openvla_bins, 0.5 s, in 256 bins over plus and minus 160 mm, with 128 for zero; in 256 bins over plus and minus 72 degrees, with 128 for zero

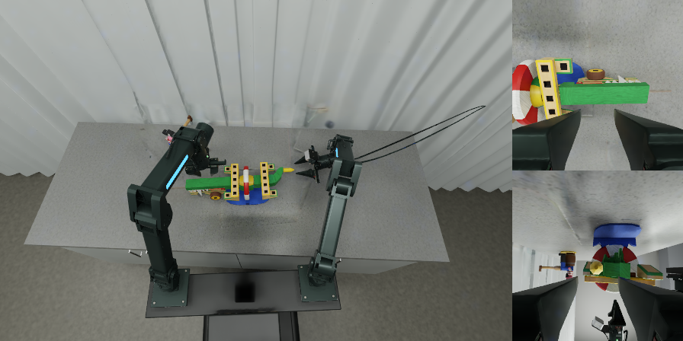R 183 -10 1149, -90 23 37, 3 89 -46, 48. L -192 15 997, 2 47 88, -100 4 0, 39. Camera 1137, -1 -46 -89

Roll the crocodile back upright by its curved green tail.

114 130 134 128 128 128 141 128 128 128 128 128 128 118
